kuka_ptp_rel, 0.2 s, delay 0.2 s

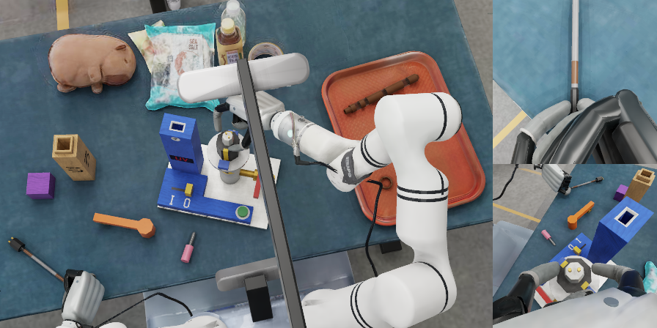R joints 98 -58 -16 -118 -29 51 14, 393 -12 255, -24 65 -72, 94 35 0, 39, tips 1 93 128, -13 127 152, -14 79 83, -30 81 74, -49 81 77. L joints 32 -111 -72 -52 26 -68 206, 211 395 7, 40 36 -84, 67 -74 0, 7, tips 2 96 114, 26 107 140, 27 71 84, 38 79 72, 51 86 60. Camera -53 46 1417, 31 -7 -95, -22 -98 0

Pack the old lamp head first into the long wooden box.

R: PTP_REL {A1 -1.76, A2 0.84, A3 1.93, A4 -1.55, A5 -5.58, A6 1.57, A7 0.87}
R: GRIP(20.7)
R: SET_thumb({thumb_x 0.8, thumb_y 3.2, thumb_z -4.7})
R: SET_index({index_x 0.0, index_y -8.5, index_z -2.1})
L: PTP_REL {A1 1.99, A2 4.42, A3 0.87, A4 -11.46, A5 -1.24, A6 7.35, A7 -9.78}
L: GRIP(0.0)
